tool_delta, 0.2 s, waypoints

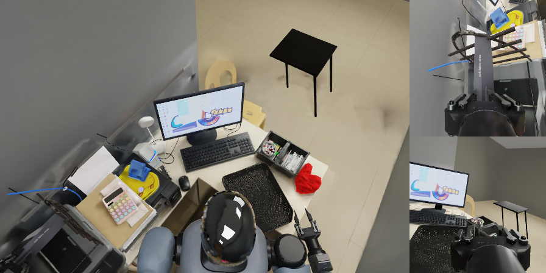R 408 1120 302, -9 21 97, 97 -20 13, 44. L -577 867 108, -24 76 60, 64 59 -49, 22. Camera 1400, -1 85 53, 100 1 0

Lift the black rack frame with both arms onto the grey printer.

R501501500499500501501 L499507507501501501478
